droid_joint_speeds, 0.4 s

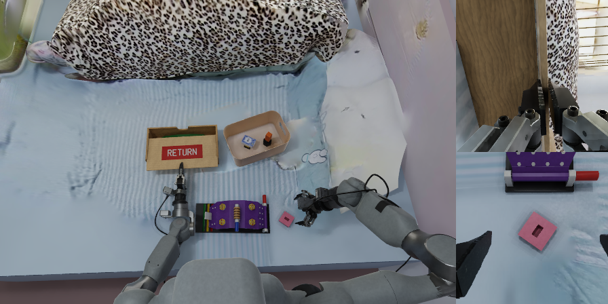R joints 56 14 -124 101 37 0 -46, 342 -296 137, 2 46 -89, 100 -5 0, 100. L joints 60 -73 2 -71 -120 -22 30, 590 183 83, 100 -2 0, 0 1 100, 5. Camera 55 -22 1418, 40 -1 -91, -3 -100 -1

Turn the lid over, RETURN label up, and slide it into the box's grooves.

[0.00, 0.00, 0.00, 0.00, 0.00, 0.00, 0.00, 0.01, -0.03, 0.00, 0.01, 0.03, -0.01, 0.01, 0.00, 1.00]
